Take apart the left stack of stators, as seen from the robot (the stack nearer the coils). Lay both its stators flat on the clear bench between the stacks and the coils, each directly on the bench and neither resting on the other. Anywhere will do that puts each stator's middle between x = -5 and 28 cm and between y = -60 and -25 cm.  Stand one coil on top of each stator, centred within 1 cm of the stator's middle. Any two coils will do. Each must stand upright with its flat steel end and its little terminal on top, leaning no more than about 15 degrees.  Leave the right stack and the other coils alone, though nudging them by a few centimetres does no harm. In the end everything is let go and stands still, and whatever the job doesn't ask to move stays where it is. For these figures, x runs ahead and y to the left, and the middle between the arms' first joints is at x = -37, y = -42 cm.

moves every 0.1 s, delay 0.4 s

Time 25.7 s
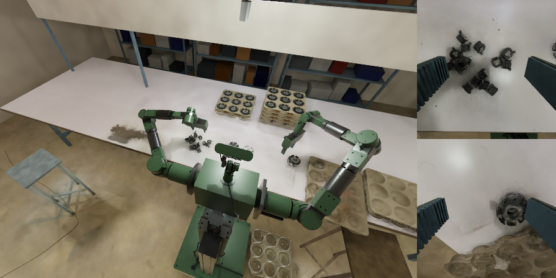C548 R636737438500600500581499559086e668639366 L484731480512592536595500468086e399687470

L521531506491516508500e525515510
L522534505490517507500e527516509
L522536504489518506500e527517508
L520536503490517506500e527518507
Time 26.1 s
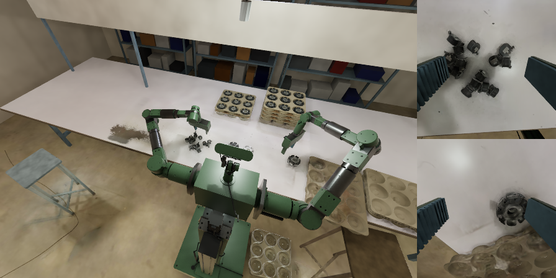C548 R636737438500600500581499559086e668639366 L490739483509596526588505452086e405690473

L518534502491515505500e525517506
L515529501492513504500e521515504
L510522501495510503500e515511502
L506514500497506501500e508507501
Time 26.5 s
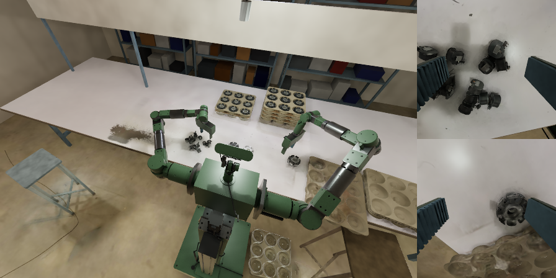C548 R636737438500600500581499559086e668639366 L499754485504599510571504430086e415697476

L503505499e503503500
hold
hold
hold
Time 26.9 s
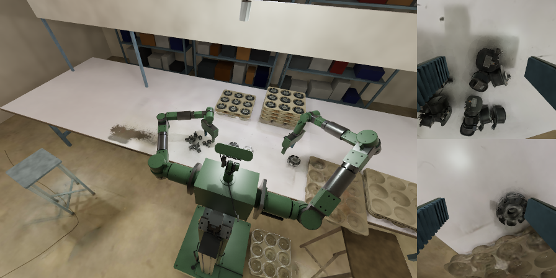C548 R636737438500600500581499559086e668639366 L504763486500600501560501420086e422701477

hold
L500504501500500500461
L500508501500500500461
L501508500500500500477
L501507500
